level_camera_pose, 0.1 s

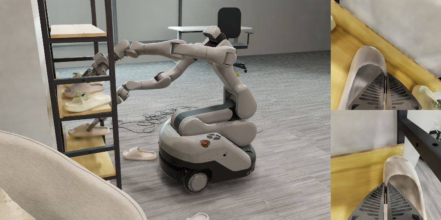R -517 797 1798, -68 70 -22, -21 10 97, 3. L -495 435 1645, -77 57 -31, -61 -48 63, 4. Base. Head 0 43. Camera 1174, 0 34 94, 100 0 0
R371699700432570478479510597003 L376609661423557469439452563004 B500500500 E500500

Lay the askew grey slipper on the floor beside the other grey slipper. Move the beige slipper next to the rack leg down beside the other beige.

R376696700432570478479510597000 L381606663424557469439452563000
